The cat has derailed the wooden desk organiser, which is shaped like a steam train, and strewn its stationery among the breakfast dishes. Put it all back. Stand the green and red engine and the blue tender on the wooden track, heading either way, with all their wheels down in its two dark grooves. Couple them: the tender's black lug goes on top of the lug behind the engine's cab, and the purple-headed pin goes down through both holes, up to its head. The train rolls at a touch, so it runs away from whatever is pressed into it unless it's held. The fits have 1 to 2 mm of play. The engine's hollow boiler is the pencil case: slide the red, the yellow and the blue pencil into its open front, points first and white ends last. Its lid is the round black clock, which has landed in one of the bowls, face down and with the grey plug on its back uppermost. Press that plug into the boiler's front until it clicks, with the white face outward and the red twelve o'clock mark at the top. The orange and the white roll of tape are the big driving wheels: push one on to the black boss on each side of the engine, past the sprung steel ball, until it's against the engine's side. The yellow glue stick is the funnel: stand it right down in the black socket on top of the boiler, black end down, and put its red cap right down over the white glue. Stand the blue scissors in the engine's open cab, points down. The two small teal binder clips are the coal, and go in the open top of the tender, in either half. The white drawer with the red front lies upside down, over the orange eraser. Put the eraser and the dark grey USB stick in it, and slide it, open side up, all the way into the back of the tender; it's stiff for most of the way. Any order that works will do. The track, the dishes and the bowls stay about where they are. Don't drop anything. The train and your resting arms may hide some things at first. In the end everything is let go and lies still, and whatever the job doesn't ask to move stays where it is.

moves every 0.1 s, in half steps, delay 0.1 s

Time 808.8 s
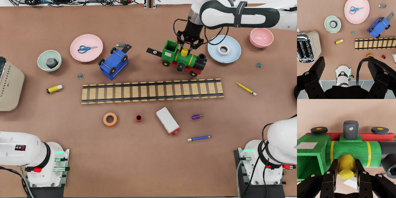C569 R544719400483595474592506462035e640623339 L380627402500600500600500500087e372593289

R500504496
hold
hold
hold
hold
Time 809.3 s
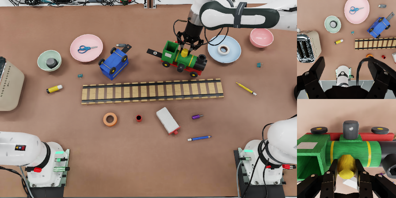C569 R544719399484595474592505462035e640623338 L380627402500600500600500500087e372593289

hold
R496498490502496502490
R490496480504492500490
R479490446506480500490
R467484418510470500490
R455476386514458498490
R453474366516452496490
R459472366516450496490
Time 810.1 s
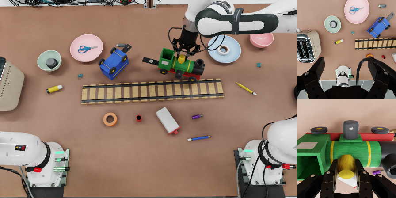C569 R538718386489596474597504475035e638619335 L380627402500600500600500500087e372593289

R465474376514452496490e477442438
R477486410512460498490e480456450
R485496436510468500490
R488516466506478502490
R488530484502486506490
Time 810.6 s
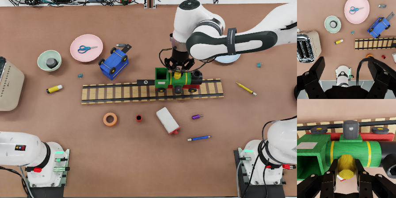C569 R532715364500598479600500500035e633611327 L380627402500600500600500500087e372593289

R490536500500490506490
R490538510500494508490
R488524514502494508490
R484512512500494508490
R482502510500494508490
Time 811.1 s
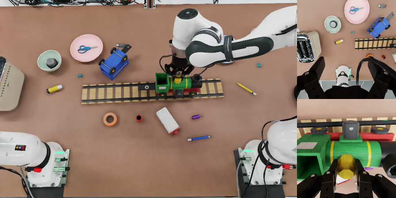C569 R533722362501598480600499502035e632611326 L380627402500600500600500500087e372593289

R480498508500494508490
R480498510500494508490
R480498510500494508490
R482498508500494506490
R484498504498496506490
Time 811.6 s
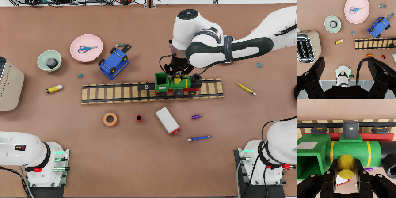C569 R532722363500598481600500504035e632611326 L380627402500600500600500500087e372593289

R488498504
R490496502
R494496502
R498496500
R500496498
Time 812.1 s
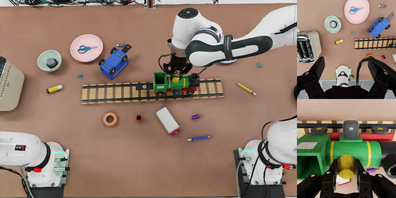C569 R530722364498598480600503505035e633612328 L380627402500600500600500500087e372593289

R502496496
R504498496
R506498498
R508500498
R508500500
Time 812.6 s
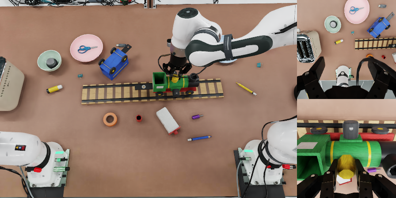C569 R530722363498598480600504505035e633613329 L380627402500600500600500500087e372593289

R508500500
R506500500
R506500500
R504500500
R504500502
hold
R504500502
R504502502
R506504502502502496490
R506506500
R506510500
R504512500
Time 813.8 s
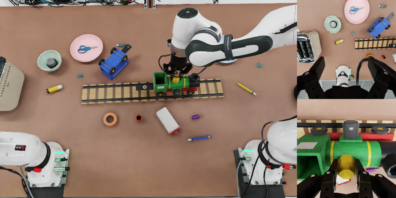C569 R531722363499598480600502505035e633613329 L380627402500600500600500500087e372593289

R502516500
R502522500
R500526498
R496528496
R492528496
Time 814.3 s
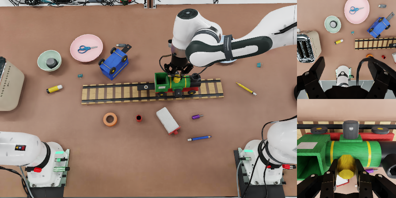C569 R532723364500598480600501505035e633613329 L380627402500600500600500500087e372593289

R488530496
R486530496
R486532496
R484532496
R484532496
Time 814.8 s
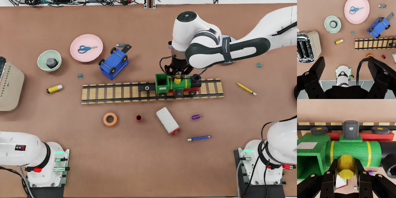C569 R533726364502598481600499505035e632613329 L380627402500600500600500500087e372593289

R482528494
R482522494
R482520494
R482518494
R482518494
R482518494
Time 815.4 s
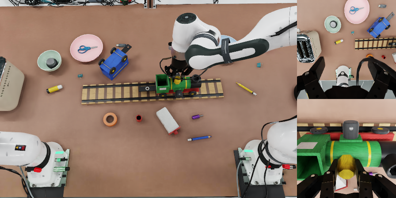C569 R533728364502598481600499505035e632613330 L380627402500600500600500500087e372593289

R484516494
R490514494
R498512494
R500512494
R502512494
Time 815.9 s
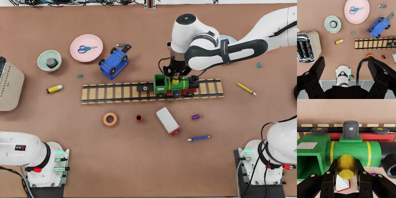C569 R531728364500598482600501505035e631614330 L380627402500600500600500500087e372593289

R502512494
R502512492
R502510492
R502510490
R502510490
R502510490
R502510490
R502506494
R502504496498500498490
R504496500500500498490
R504490502
R504478502
R504466502
R504458502
R504452502
R504452502
R504452504
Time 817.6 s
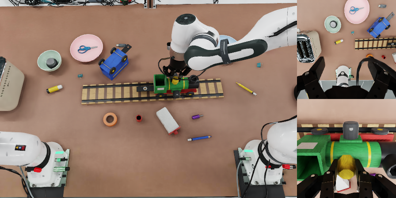C569 R531728364500598482600501505035e631614330 L380627402500600500600500500087e372593289

R506456504
R508458506
R508458504
R508458504
R506462504
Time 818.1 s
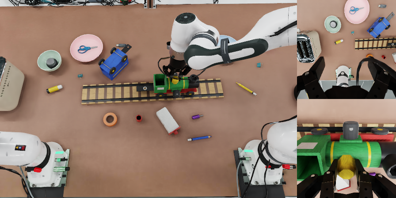C569 R531726364500598482600501505035e631614330 L380627402500600500600500500087e372593289

R504474502
R506486502
R504496500
R504500500
R502504500
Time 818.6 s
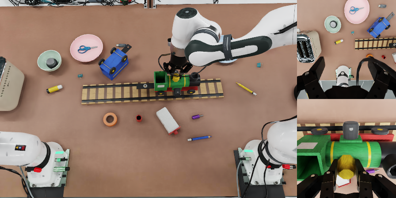C569 R531722365500598482600501503035e632612328 L380627402500600500600500500087e372593289

R502506498
R502506498
R502508498
R500506500
R500504500
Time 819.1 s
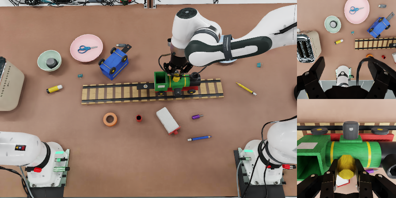C569 R531722365500598482600500505035e632612328 L380627402500600500600500500087e372593289

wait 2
R496502500
R496502502
R496502500
R496504500
R496506498
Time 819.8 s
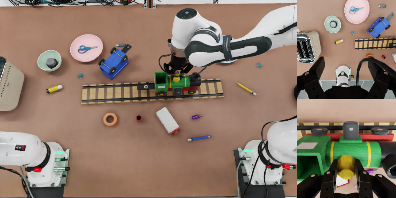C569 R531722365501598482600500505035e632612328 L380627402500600500600500500087e372593289

R498508494
R500510494502500502490
R500512494
R500516496
R502518498
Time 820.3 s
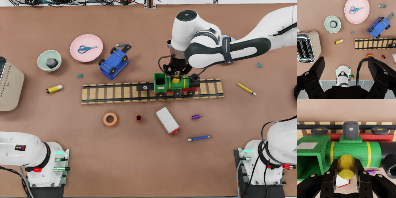C569 R531724363500598482600501505035e632612328 L380627402500600500600500500087e372593289

R502520502
R502522502
R500522504
R498524504
R498524504
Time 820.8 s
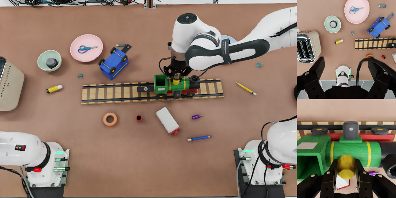C569 R531727363500598481600501504035e631612328 L380627402500600500600500500087e372593289

R498522504
R498518502
R496514504
R496510504
R496510504
